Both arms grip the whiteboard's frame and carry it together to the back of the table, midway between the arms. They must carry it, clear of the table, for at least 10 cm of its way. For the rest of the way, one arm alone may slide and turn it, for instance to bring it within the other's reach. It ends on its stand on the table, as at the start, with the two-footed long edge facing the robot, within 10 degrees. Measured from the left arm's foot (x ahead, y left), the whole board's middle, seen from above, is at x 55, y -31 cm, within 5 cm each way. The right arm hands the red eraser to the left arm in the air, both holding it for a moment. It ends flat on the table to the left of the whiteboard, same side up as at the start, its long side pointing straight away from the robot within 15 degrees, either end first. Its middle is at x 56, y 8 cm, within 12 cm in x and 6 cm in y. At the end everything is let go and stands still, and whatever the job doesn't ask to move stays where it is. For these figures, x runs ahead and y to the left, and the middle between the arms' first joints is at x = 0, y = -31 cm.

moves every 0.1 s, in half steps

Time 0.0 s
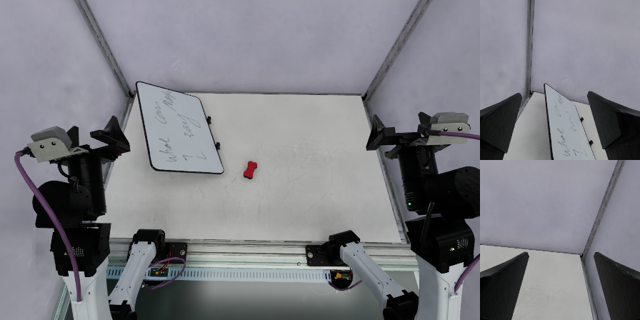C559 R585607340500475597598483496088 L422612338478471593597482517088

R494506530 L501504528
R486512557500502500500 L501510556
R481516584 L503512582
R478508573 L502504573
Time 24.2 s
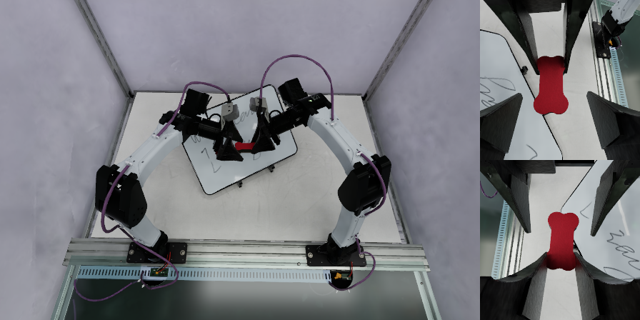C559 R510677364412544481494529596033 L504678363594534491500473404087

L496506499
L498504499
L498504499
hold
hold
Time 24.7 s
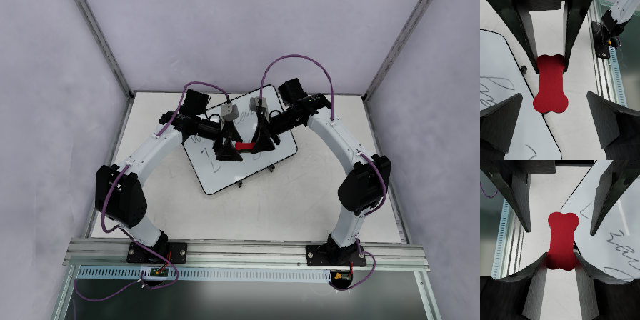C559 R510677364412544481494529596033 L503678363594534490500473404087

L498502499497500501460
L498502499497500501460
L500502500500500500460
L499502502500500500460
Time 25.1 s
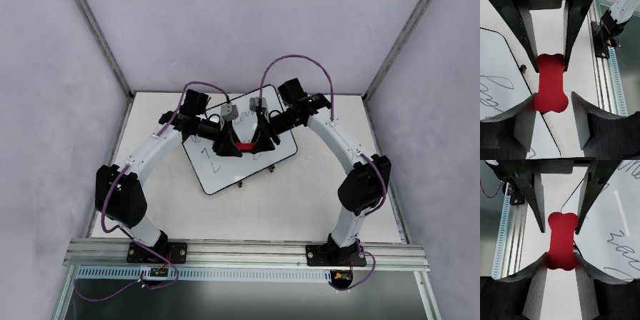C559 R510677364412543481494529596033 L503679363594534490500472404040

L500502500500500500460
R503500503 L503500499500502500465
R503500503 L503500499500502500465
R503500503 L503500499500502500465
R503502503
R503500503
R503500503
R503502503
R503500503
R503500503
R503500503
R503500503
R503500503
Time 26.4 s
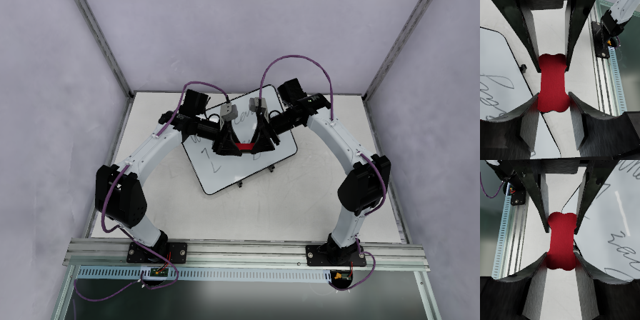C559 R510677364412543481493529596033 L503679363594534490501472404036

R503500503
R503500503
hold
hold
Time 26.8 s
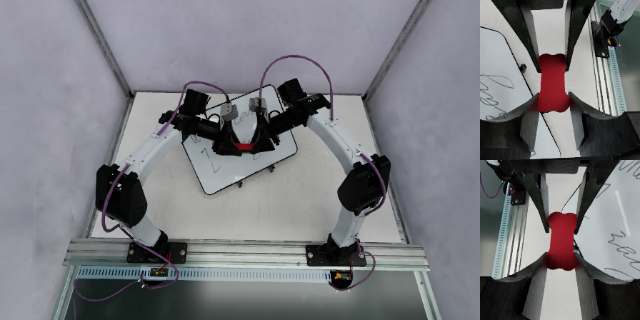C559 R510677364412543481493529595033 L503679363593534490500471404036

R502500501500502500540
R500500500500502500540
R500500500500500500540
R500500500500500500515 L502498507
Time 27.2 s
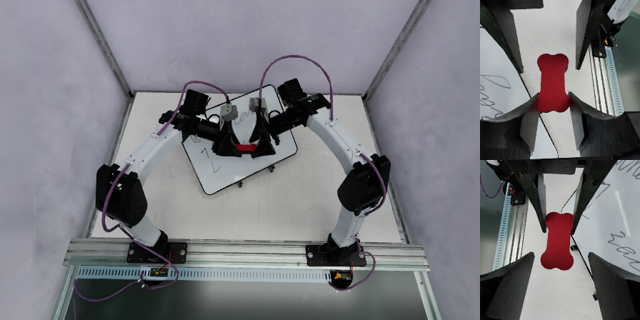C559 R510677364412543481493529596072 L503679362593534489500470405036

R500500500500500500511 L501498509
R500500500500500500507 L501500509
R501498498 L501500509
L501498509
L501498509
R503498499 L502498507
R504498499 L502498507
R520490503497502501500 L488494509
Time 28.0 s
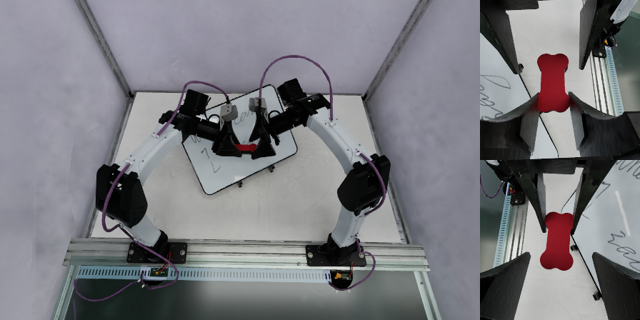C559 R510677364412543481493529595083 L503679362593534489499470405036

R535484504496502501500 L473488510503496499490
R557466508491504507500 L447494511504488501490
R567446509490504516500 L424504516503480503490
R553444500491502518500 L435506509503482503490
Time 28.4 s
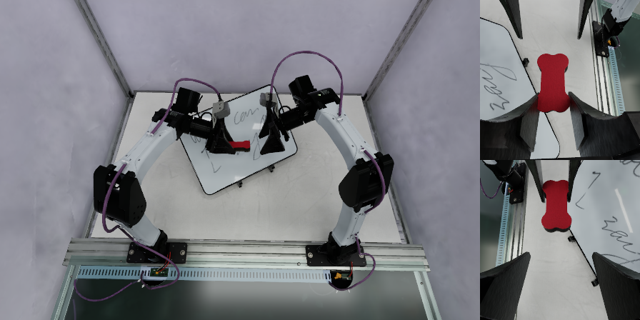C559 R519675368411543485499532595083 L496678365594534494505469405036

R551438495490506522500 L430510507507478505490
R548436490488510523500 L426514510508474507490
R551430493489514526500 L417520517508468507490
R554432509490520528500 L405518521509464510490
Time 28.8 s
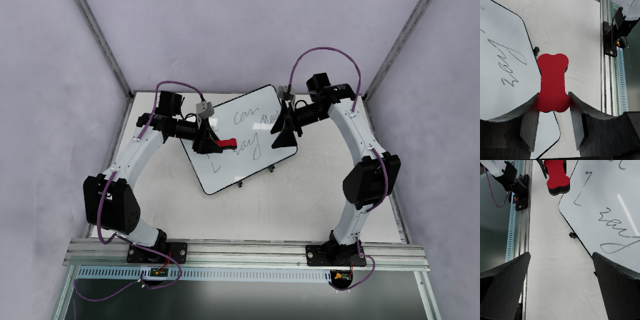C559 R528671371407536490505539592083 L485679367594535505516470406036

R552436521494520530500 L405518517509464512490
R548440526496522530500 L403518516508462513490
R529450513497514527500 L427520508506472513490
R528464523495514526500 L427518502504472514490
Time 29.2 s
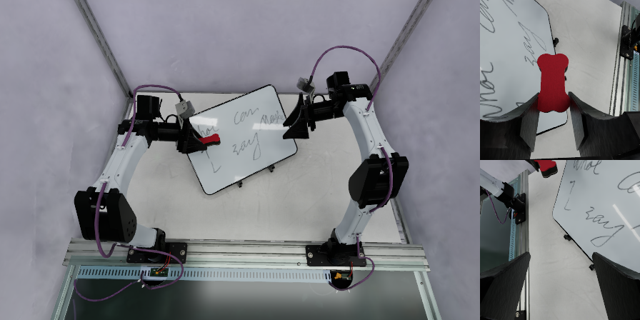C559 R536669377404528500513544589083 L473679369591536520531474409036

R530472534495512526500 L424516498502474513490
R538480549495516526500 L410516497502468511490
R533484544494512523500 L420516497502472511490
R534500553492512523500 L424514494502474511490
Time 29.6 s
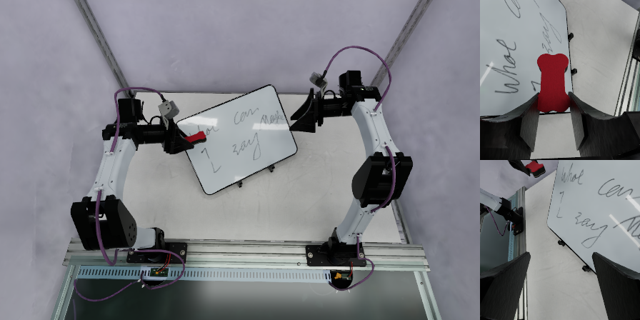C559 R543667384403520510519547586083 L461678370586537534544477413036

R532506558490510522500 L422508493503474510490
R536510566489512524500 L406504494503470510490
R526504547493508519500 L428504493503476510490
R526506545494506517500 L434498494504480508490
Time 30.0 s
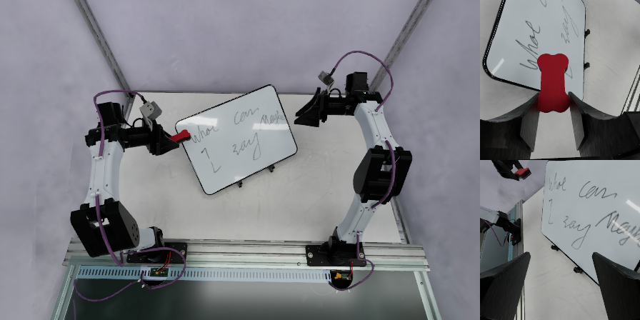C559 R549672393403514517522554581083 L448678370580539545556479420036

R522504546497502516500 L431492497506478508490
R525514554496504518500 L413484501509474510490
R521508543497502514500 L429482502510478508490
R522508540500502513500 L434484506511480510490
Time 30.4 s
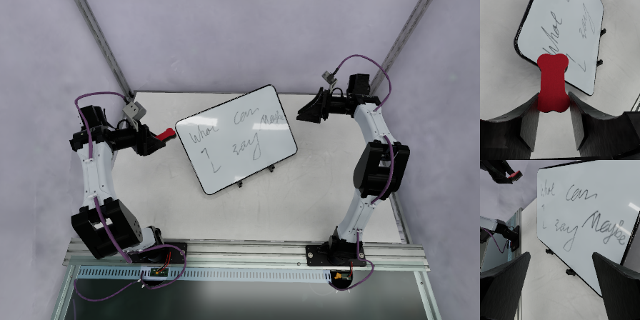C559 R553676401403511521523558578083 L437677371573540556566482427036

R520506539500500513500 L431494509509478510490
R519514543500500513500 L414496514509472510490
R516514533499500510500 L423496515509474510490
R515520531497500509500 L424502522509474512490
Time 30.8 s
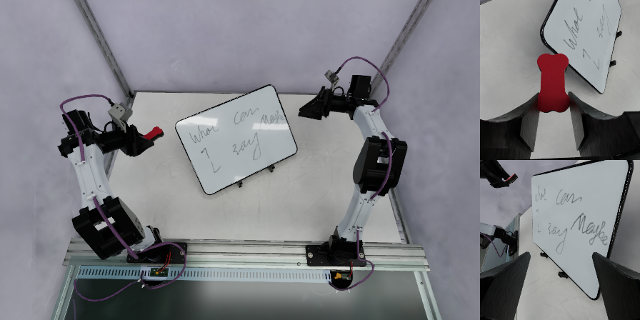C559 R555680407403508523523560576083 L427677371566540564574483435036

R514522533497500509500 L421510531509472512490
R515528535499498510500 L406518539506464513490
R513538534497498509500 L400536547503458510490
R514540533497500509500 L407554554499456508490
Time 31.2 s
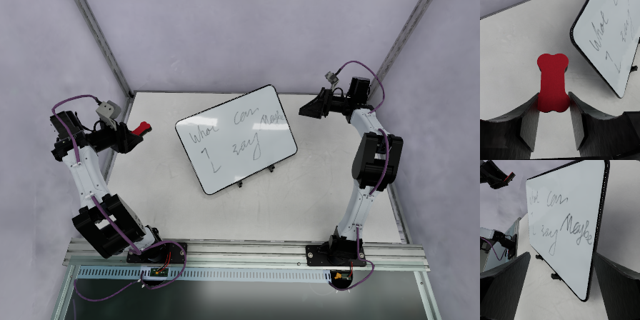C559 R557686413403505525522564574083 L416677376555538574583490444036

R510534527497500508500 L413562554497456508490
R506528524500500506500 L425568562499456508490
R503524520502498507500 L435570570499458508490
R502526518501498504500 L445574576500458506490
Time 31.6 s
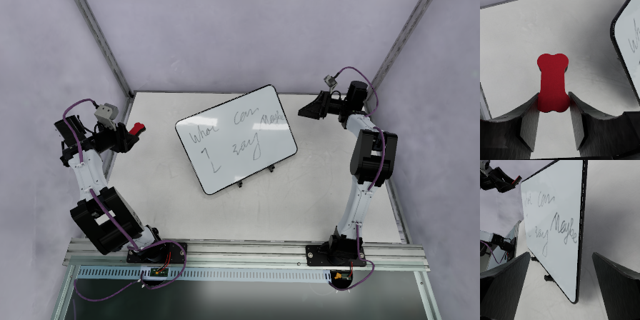C559 R558692417403503526521567572083 L409686382544540580590490457036

R502522511 L458556566502466507490
R499524510501500504500 L465552568504466508490
R495526509501500504500 L466550573507464509490
R493530508502500505500 L467552575509462510490
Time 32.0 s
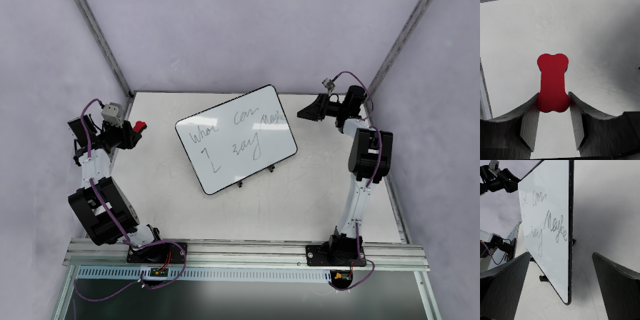C559 R558698419403501526519569570083 L407696392533542584594490468036

R488536504500500506500 L472562577508462507490
R483536500500500506500 L474558578510460508490
R478530496500500506500 L476550579514462509490
R472526494502500507500 L481550578514462509490
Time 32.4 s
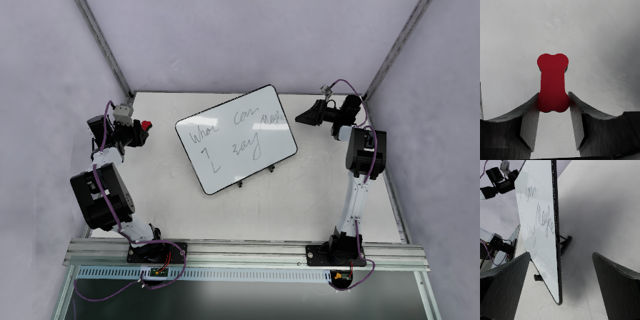C559 R558706419403498526517572568083 L407708402524543587597491477036

R466524494501500509500 L483548579514462509490
R468520495502500507500 L483538571514466509490
R472514496502502507500 L486528576518466509490
R477504498502504507500 L486518582520466509490
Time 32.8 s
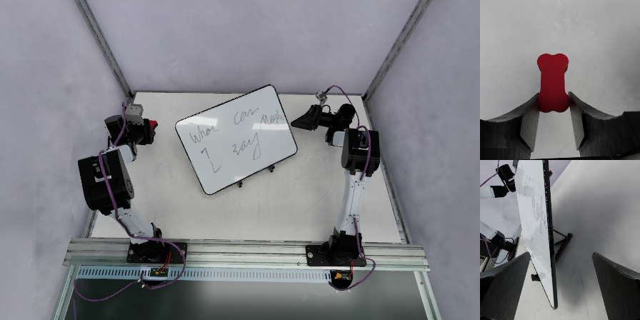C559 R555711417403496523513573567083 L409718411515544588599494486036

R482496502504506506500 L481500570523470508490
R492482510505508504500 L484494575523470508490
R500472517507510505500 L483480579527472508490
R500470519505510504500 L482470574527474508490
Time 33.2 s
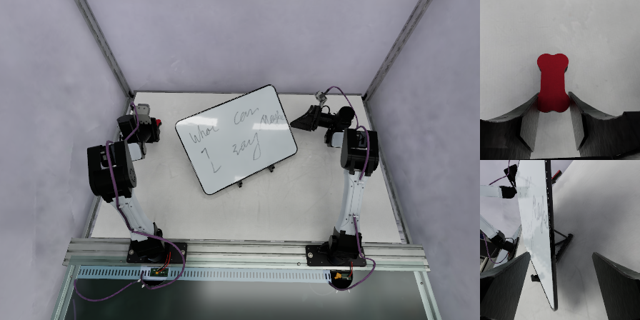C559 R554711417403495523513573567083 L411725419509543590600496492036

R500472519506510502500 L489478566523476506490
R500474519508510503500 L488482553521476506490
R500474517508510503500 L488482553521478506490
R500472517508510503500 L488482547520478505490
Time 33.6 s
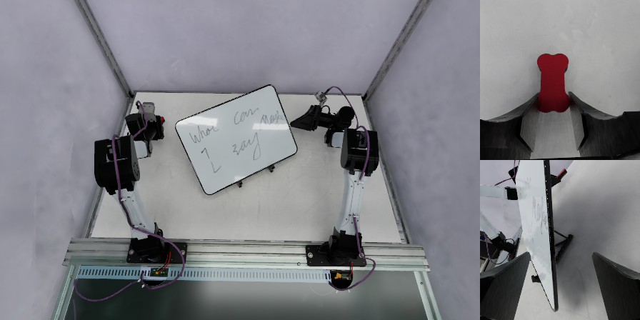C559 R554711417403495524513573567083 L413729424505542591600497495036

R500472517508510503500 L487478542518480502490
R498472516508508503500 L484472539520480503490
R499472515508508503500 L485470537520482503490
R499472515508508503500 L485470524516486502490
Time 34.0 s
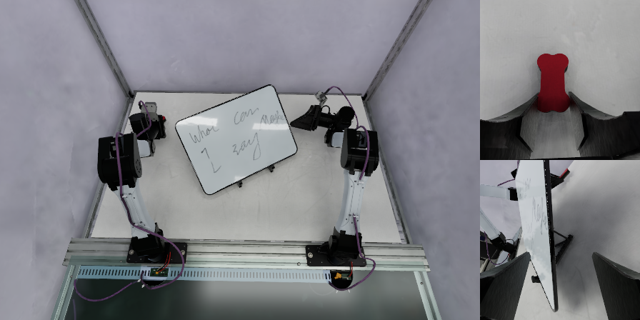C559 R554711417403495524513574567083 L413731427503541591600498498036

R499472515508508503500 L486472514512490502490
R498472516508508501500 L487470506510492501490
R498474516508508501500 L487470506510492501490
R501474515508508503500 L485470505510492501490
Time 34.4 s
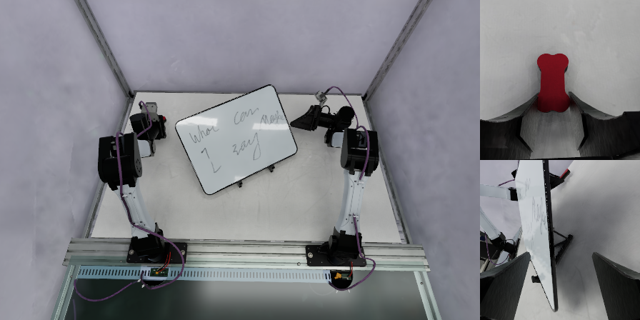C559 R554711417403495524513574566083 L413732427503541591600498498036

R499472515508508503500 L485470505510492501490
R499470515510508501500 L487470506512492502490
R499472515510508501500 L487470506512490502490
R499472515508508503500 L487470506512490502490
